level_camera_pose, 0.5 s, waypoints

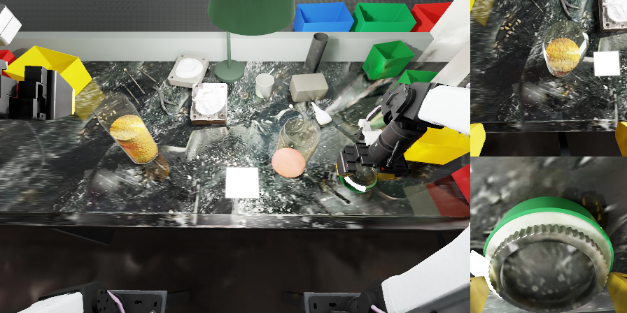R 323 523 242, -1 100 -9, 100 0 -10, 87. L -294 236 224, 0 87 49, 100 2 -3, 94. Camera 559, -1 87 49, 100 1 0
R581631311499600491600500490087 L426559306500587549600502497094

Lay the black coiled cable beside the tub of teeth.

R581630312499600493600500490086
